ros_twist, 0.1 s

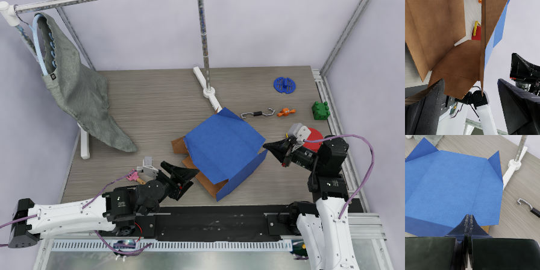R 209 -186 223, 59 79 -13, 80 -59 4, 0. L 129 67 160, 74 -59 -34, 22 -27 94, 69. Camera -175 17 950, 51 1 -86, -1 -100 -2

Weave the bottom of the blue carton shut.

right_twist: {linear: {x: 0.000, y: 0.000, z: 0.000}, angular: {x: 0.00, y: 0.00, z: 0.00}}
right_gripper: {position: 0.000}
left_twist: {linear: {x: 0.006, y: 0.000, z: 0.002}, angular: {x: -0.03, y: 0.03, z: 0.06}}
left_gripper: {position: 0.070}
